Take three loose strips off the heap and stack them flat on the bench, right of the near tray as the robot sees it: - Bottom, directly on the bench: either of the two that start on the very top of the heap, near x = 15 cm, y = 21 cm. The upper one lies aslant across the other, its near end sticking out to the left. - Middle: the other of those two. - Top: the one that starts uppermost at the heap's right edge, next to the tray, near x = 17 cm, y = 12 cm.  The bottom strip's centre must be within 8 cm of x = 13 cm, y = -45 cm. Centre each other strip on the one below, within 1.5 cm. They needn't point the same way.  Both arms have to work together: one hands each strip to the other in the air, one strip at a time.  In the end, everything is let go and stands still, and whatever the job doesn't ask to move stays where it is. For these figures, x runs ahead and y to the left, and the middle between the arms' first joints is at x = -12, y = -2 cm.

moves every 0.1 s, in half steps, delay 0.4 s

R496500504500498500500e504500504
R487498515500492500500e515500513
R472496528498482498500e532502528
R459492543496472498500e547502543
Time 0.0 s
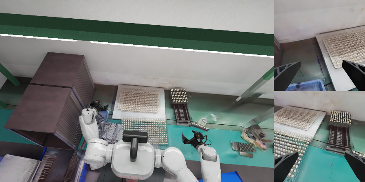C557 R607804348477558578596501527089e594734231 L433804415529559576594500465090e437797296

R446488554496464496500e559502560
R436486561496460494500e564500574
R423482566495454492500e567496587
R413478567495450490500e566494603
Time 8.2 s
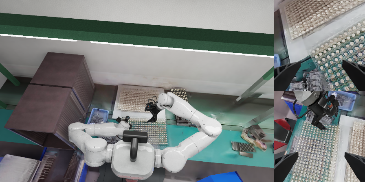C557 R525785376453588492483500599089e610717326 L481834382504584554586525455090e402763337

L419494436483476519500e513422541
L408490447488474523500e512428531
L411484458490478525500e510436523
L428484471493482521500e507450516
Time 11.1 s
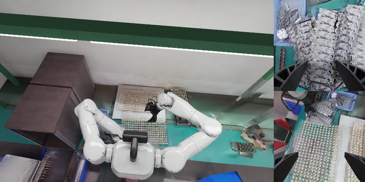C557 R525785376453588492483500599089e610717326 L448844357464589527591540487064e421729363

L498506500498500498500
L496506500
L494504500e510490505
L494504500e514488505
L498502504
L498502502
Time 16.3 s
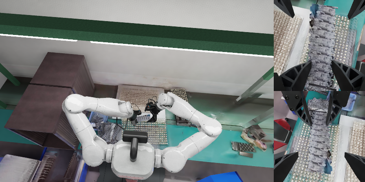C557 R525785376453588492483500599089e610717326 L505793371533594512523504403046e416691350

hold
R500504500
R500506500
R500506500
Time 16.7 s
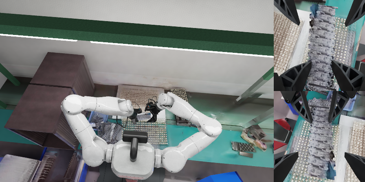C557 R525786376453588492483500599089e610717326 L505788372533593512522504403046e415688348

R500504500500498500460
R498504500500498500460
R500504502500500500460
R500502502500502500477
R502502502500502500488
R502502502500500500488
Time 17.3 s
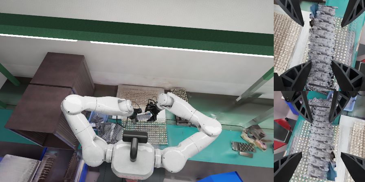C557 R525786375453588491482500598066e610717326 L505788372534593512522504403046e415688348

R500502502500500500488
hold
L500498498500500500521
L500498498500500500521
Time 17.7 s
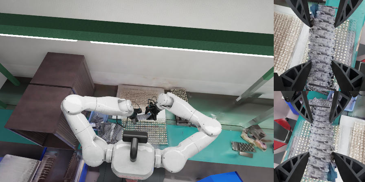C557 R525786375453588491482500598046e610717326 L505788372534593512522504403046e415688348

L498494498500500500514
L496490498
L492478497e496476478
L488468495e492470471
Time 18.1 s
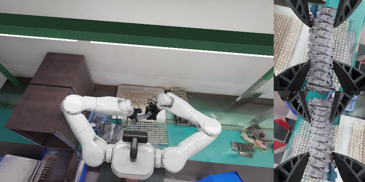C557 R525787376453588491483500598046e610717326 L505787372534593512522504403052e415688348

L486468499
L486470499
L492484501
L498494502e501488492
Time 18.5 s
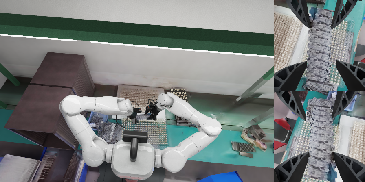C557 R525787376453588491483500598046e610717326 L505784371534593511522504403066e414686346

Le506490494
hold
L500504498
L500504498
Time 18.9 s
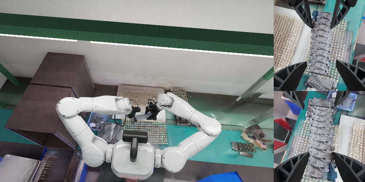C557 R525787376453588491482500598046e610717326 L503779371534593512523504403066e412683342

hold
hold
R508506503502504500490e504500494
R531522516502510502490e511504483
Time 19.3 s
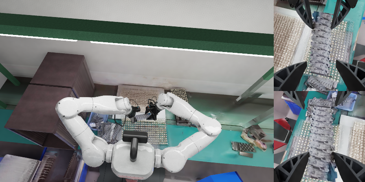C557 R525787376453588491482500598046e610717326 L503779371534593512523504403066e412683341

R566544531500520504490e522510468
R603570541500532504490e529516452
R635590536500542506490e536522437
R662608520500548506490e536526423
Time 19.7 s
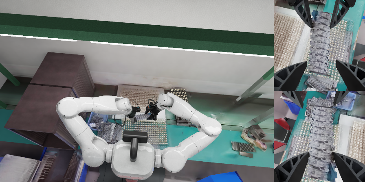C557 R526788376453588493484500599046e610717325 L503780371534593512522504403066e413682341

R680622499500552506490e534528413
R690634466500556506490e529532408
R692638432500558504490e523534400
R679636399498556502490e515534401
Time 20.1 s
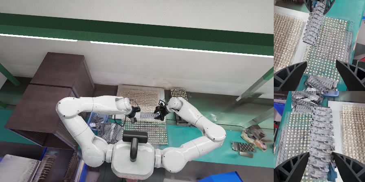C557 R548803384449586506507498600046e616721315 L503780371534593512522504403066e413682341

R657628376498552502490e507534405
R630616362496548502490e500532412
R604600360496542500490e494526424
R575580374496534500490e491524434
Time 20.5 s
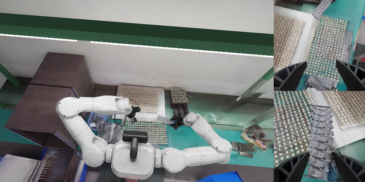C557 R581826379450583525540496592046e621726298 L503780371534593512522504403066e413682341

R545560398498526502490e492520450
R526534438498516500490e494512470
R510514475498506500490e497504488
R504502496
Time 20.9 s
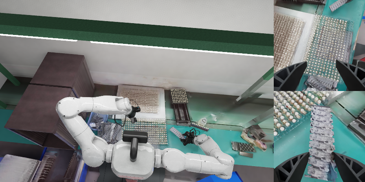C557 R610851350461583540570498572046e621733280 L503780371534593512522504403066e413682341

hold
hold
hold
hold
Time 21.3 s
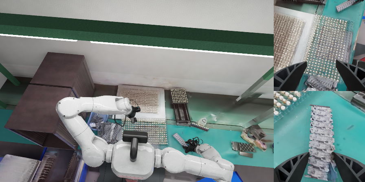C557 R615857339465583543576499565046e620735274 L503780371534593512522504403066e413682341

R500504498
R500508500
R500508502
R502508500
R502508500
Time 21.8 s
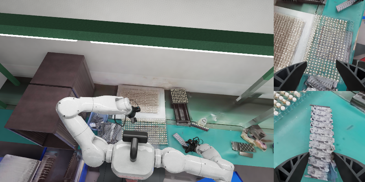C557 R615857339465583543576499565046e620735274 L503780371534593512522504403066e413682341

R502508500
R500508502
R500506500
R500506500
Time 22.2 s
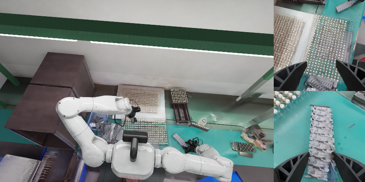C557 R615859339465583543576499565046e621735277 L503780371534593512522504403066e413682341

R502508500
R500508502
R500506502
R500506502
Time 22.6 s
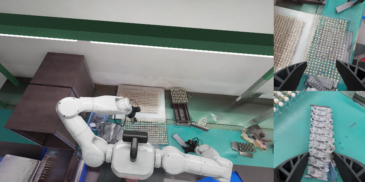C557 R615861339465583543576499565046e621737276 L503780371534593512522504403066e413682341

R502506500
R502506500
R500506500
hold
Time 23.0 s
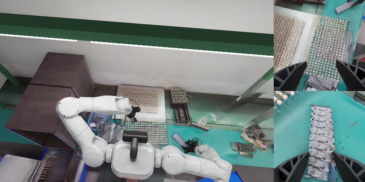C557 R615862339465583543576499565046e620739274 L503780371534593512522504403066e413682341

hold
R502502500
hold
R500504500
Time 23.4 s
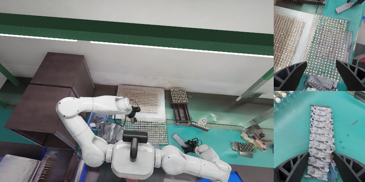C557 R615863339465583543576499565046e619741273 L503780371534593512522504403066e413682341

hold
hold
hold
R500502500
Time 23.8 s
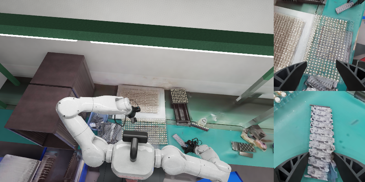C557 R615863339465583543576499565046e619742273 L503780371534593512522504403066e413682341

R500504500
hold
hold
R500502500
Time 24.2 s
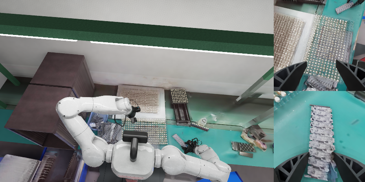C557 R615864339465583543576499565046e619742273 L503780371534593512522504403066e413682341

hold
R500500500
hold
hold
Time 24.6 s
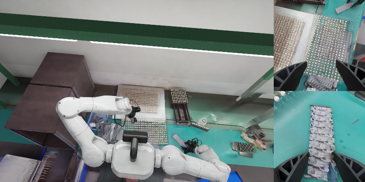C557 R615864339465583543576499565046e619743273 L503780371534593512522504403066e413682341

hold
R500500500500500500514
R500498500500500500514
R500496500500500500510
R500494502
R496480506
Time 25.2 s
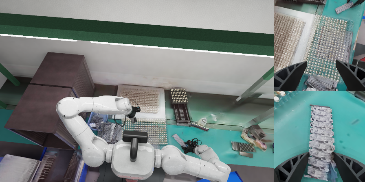C557 R615864339465583543576499565048e619743272 L503780371534593512522504403066e413682341

R493466509502496500500
R465454517500486498515
R440450524498478498515
R425432542504478500508
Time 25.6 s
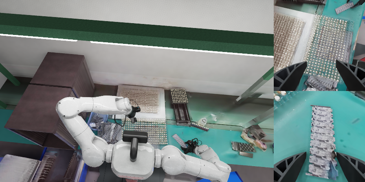C557 R615863339465583543577499564059e619741273 L503780371534593512522504403066e413682341

R417428546504474500500
R413428544502474500500
R413430542502474500500
R411430543502472500500
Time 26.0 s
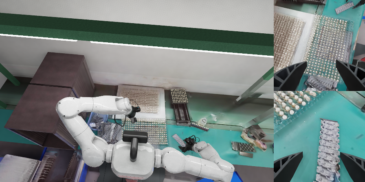C557 R607855341462585537569499572073e620736272 L503780371534593512522504403066e413682341

R413432540502472500500
R411428543502470500500
R413430540502470498500
R413430542502470498500
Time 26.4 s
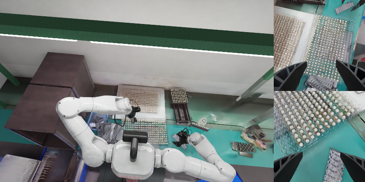C557 R590841349457585529554499584073e620735270 L503780371534593512522504403066e413682341

R411430539500470500500
R411430539502470498500
R413432538502470498500
R412432536500470498500
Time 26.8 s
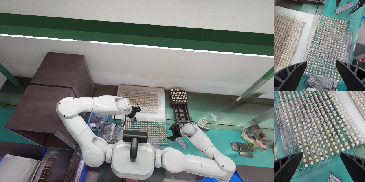C557 R572828356453586519536499593073e621732278 L503780371534593512522504403066e413682341

R415432538500470498500
R415432538502470498500
R417434540502472496500
R417436538502472496500
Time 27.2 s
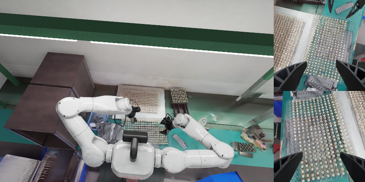C557 R554815363451587509517500599073e621726295 L503780371534593512522504403066e413682341

R418436536502472498500
R438450529500478498500
R456464523502484498500
R477482512502492500500
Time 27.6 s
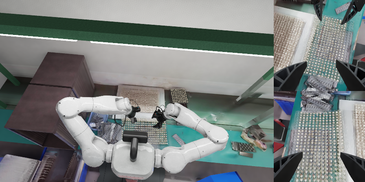C557 R537801370452588498497500600073e615717315 L503780371534593512522504403066e413682341

R490492505
R498496500
hold
hold
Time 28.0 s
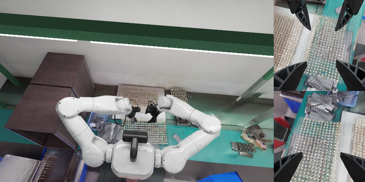C557 R526793375454588492483500599073e608710327 L503780371534593512522504403066e413682341

hold
L496510502500498498500e496504500
L483536511500490496500e492512505
L463574519500480496500e487524511
L441606518498470494500e481536517
L416630506494462494500e477546518
L391644488492454499500e473552518
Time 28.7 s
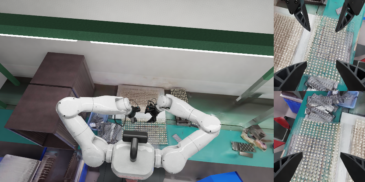C557 R525792375454588492482500598073e607710327 L502781372535593513524505403066e412683342

L371648465492448503500e473556516
L357640440490446507500e473556512
L348624417491446513500e473554508
L351600407491448515500e476548504
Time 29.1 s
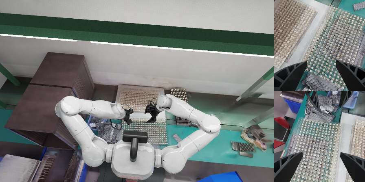C557 R525792375454588492482500598073e607710327 L489803377535591522546504411066e409690345

L368576401489456515500e478540502
L396550415491468515500e482532499
L438528442493480511500e488520499
L478512474496492502500e494510498
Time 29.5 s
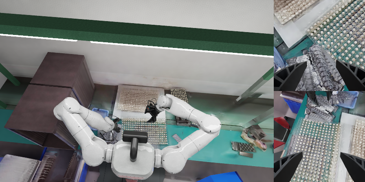C557 R525792375454588492482500598073e607710327 L460829367519593531576506436066e405700347

L497504492
L502502496
L502500496
hold
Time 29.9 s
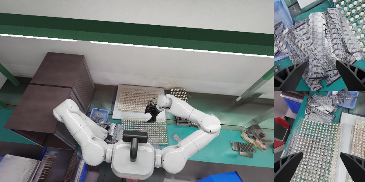C557 R525792375454588492482500598073e607710327 L442838354504596529587511451066e402705348

hold
hold
hold
hold
L498504502498498500491
